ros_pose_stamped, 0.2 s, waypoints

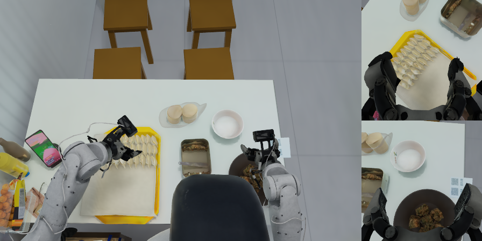R 462 -246 225, 82 12 -56, 14 -99 0, 120. L 441 232 274, 50 -46 -73, -74 -67 -8, 84. Camera 53 45 1342, 41 0 -91, 1 -100 0
right_pose: {position: {x: 0.4616, y: -0.2464, z: 0.2253}, orientation: {x: -0.881, y: -0.060, z: -0.468, w: 0.034}}
right_gripper: {position: 0.1202}
left_pose: {position: {x: 0.4409, y: 0.2321, z: 0.2738}, orientation: {x: 0.845, y: -0.391, z: 0.348, w: 0.112}}
left_gripper: {position: 0.0844}

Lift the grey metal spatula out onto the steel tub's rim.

left_pose: {position: {x: 0.4385, y: 0.2106, z: 0.2548}, orientation: {x: 0.830, y: -0.443, z: 0.318, w: 0.117}}
left_gripper: {position: 0.0754}
